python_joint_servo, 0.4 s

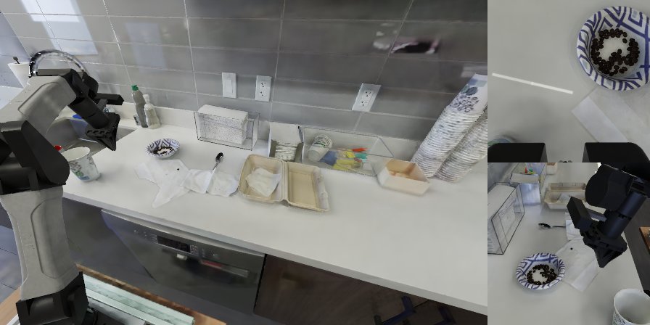R joints 32 125 136 -77 6 16, 395 242 126, 41 14 -90, 25 -97 -3, 5. Camera 22 -369 482, 76 22 -61, 30 -95 3
arm.servo_j([0.557, 2.174, 2.381, -1.340, 0.098, 0.287])
arm.gripper.move(0.005)

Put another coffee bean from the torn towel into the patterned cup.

arm.servo_j([0.735, 2.125, 2.406, -1.282, 0.022, 0.073])
arm.gripper.move(0.000)
